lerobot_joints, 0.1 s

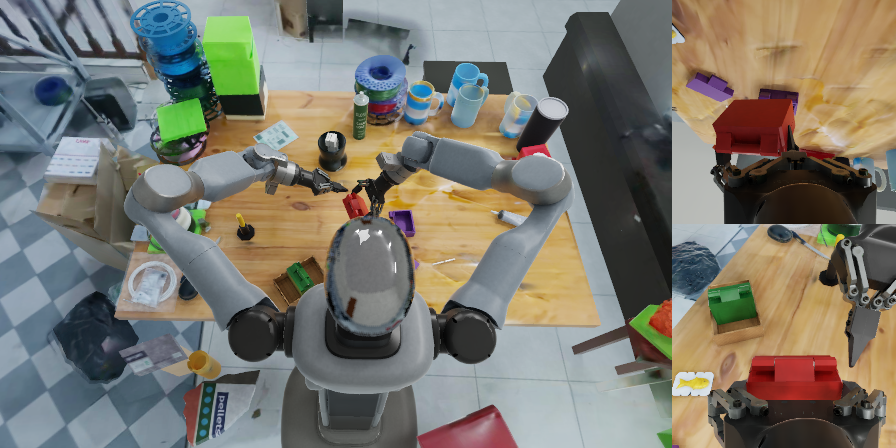R joints -127 -58 80 87 66 0 -54, 452 -1 153, -20 58 -79, 94 33 0, 94. L joints 122 50 -64 -89 84 10 -47, 505 29 191, 4 -87 -49, 99 11 -12, 0. Camera -190 39 1229, 48 2 -88, 2 -100 -1
{"right_j1.pos": -127.0, "right_j2.pos": -58.4, "right_j3.pos": 79.7, "right_j4.pos": 87.2, "right_j5.pos": 66.3, "right_j6.pos": -0.3, "right_j7.pos": -54.2, "right_grip.pos": 91, "left_j1.pos": 121.9, "left_j2.pos": 50.1, "left_j3.pos": -63.8, "left_j4.pos": -89.1, "left_j5.pos": 84.0, "left_j6.pos": 10.0, "left_j7.pos": -46.7, "left_grip.pos": 0}

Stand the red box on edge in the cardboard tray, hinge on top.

{"right_j1.pos": -127.9, "right_j2.pos": -59.0, "right_j3.pos": 80.1, "right_j4.pos": 86.4, "right_j5.pos": 66.9, "right_j6.pos": 0.7, "right_j7.pos": -55.1, "right_grip.pos": 51, "left_j1.pos": 122.4, "left_j2.pos": 50.4, "left_j3.pos": -64.1, "left_j4.pos": -87.7, "left_j5.pos": 83.6, "left_j6.pos": 10.1, "left_j7.pos": -47.7, "left_grip.pos": 0}
